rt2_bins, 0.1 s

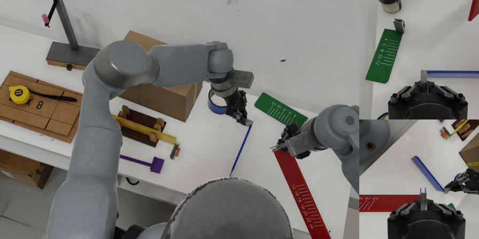R 458 -84 185, 17 29 -94, 68 66 32, 13. L 562 31 59, -4 -43 -90, -100 7 1, 13. Camera -80 18 1300, 42 15 -90, 34 -94 0

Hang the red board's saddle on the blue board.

0 126 133 126 119 125 139 255 128 128 128 128 128 128 255
